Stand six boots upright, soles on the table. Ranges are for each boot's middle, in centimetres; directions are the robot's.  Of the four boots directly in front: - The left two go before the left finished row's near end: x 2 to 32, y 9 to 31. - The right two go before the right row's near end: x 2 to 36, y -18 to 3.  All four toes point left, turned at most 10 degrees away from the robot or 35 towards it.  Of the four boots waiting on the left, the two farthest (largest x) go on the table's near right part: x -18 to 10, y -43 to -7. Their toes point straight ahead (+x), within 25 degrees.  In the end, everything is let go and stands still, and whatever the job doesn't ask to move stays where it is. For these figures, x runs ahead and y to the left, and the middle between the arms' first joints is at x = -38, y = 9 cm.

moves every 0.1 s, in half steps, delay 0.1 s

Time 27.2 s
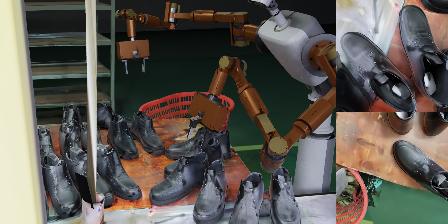C519 R460637791508599485411500455085e505584865 L524652606464593489451491587084e584635556

L476542566509486515500e490448477
L487550559510486509500e491450479
L495554548513486506500e493454481
L504556538512486501500e496460482
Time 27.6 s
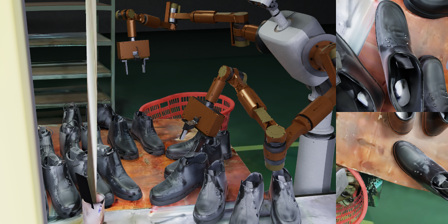C519 R460637791508599485411500455085e505584865 L520663619458590493443480579084e582626552

L509554527511488499500e498468485
L511544522511490499500e499474487
L511534513509492498500e501480490
L507520506504496499500e499488496
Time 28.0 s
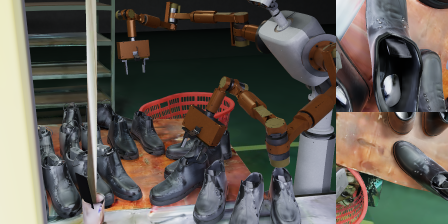C519 R460637791508599485411500455085e505584865 L522672624459591497436474573084e581620549

L502506501e498496499
hold
hold
hold
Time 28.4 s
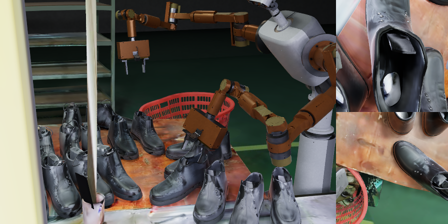C519 R460637791508599485411500455085e505584865 L523673625460591497436474572084e581619549

hold
L495512503500498500500
L490522506
L490526506499498498500
L492520506
L494520507e503528511
